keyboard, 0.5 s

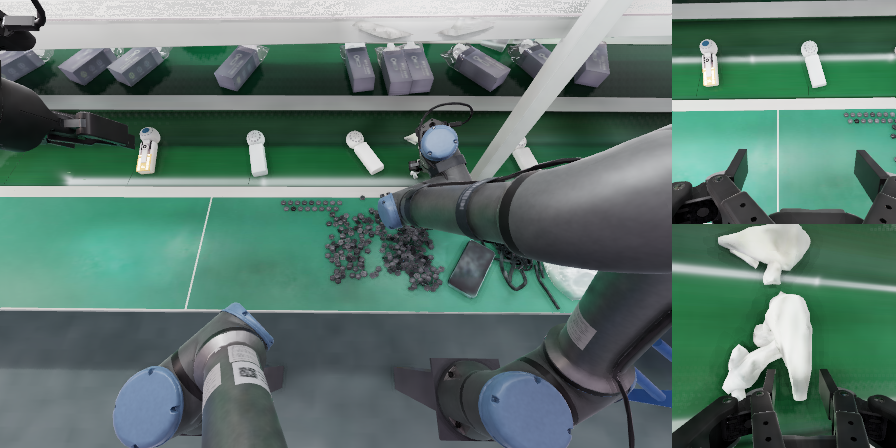R 295 731 551, 26 86 44, 96 -27 -5, 38. L -364 330 303, 0 87 49, 100 1 -2, 88. Camera 761, -1 90 44, 100 1 0

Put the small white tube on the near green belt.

R> a9 r29 s22 k6 q15 l2
